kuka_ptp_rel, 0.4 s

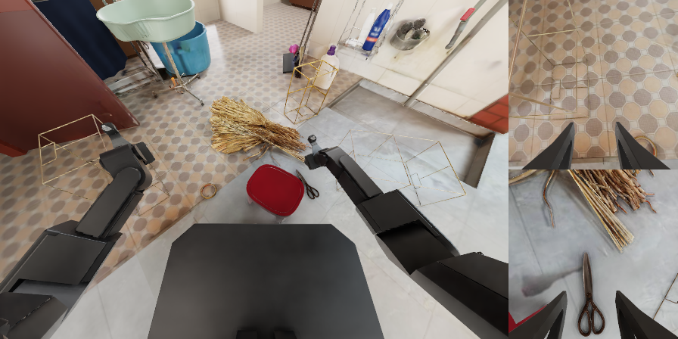R joints -19 23 25 -72 -21 6 54, 603 -242 190, 46 8 -88, 36 -93 11, 45. L joints 5 -38 -15 107 11 57 -73, 501 440 363, 51 50 -70, 62 -78 -11, 39. Torso joints 320. Base. Camera 218 26 773, 50 1 -87, 0 -100 -1

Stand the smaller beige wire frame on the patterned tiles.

R: PTP_REL {A1 0.17, A2 0.46, A3 0.43, A4 9.44, A5 -1.69, A6 5.53, A7 -7.39}
R: GRIP(45.9)
L: PTP_REL {A1 6.92, A2 1.37, A3 -5.94, A4 -13.08, A5 -4.16, A6 -3.54, A7 0.59}
L: GRIP(39.9)
